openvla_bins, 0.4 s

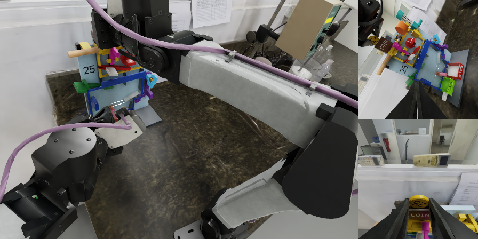R -166 -222 449, -62 -52 59, 78 -35 52, 31. L -164 -17 450, 0 -67 74, 40 68 62, 0. Camera 597, 20 -64 -74

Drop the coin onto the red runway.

128 129 129 128 128 127 120 128 128 128 128 128 128 0
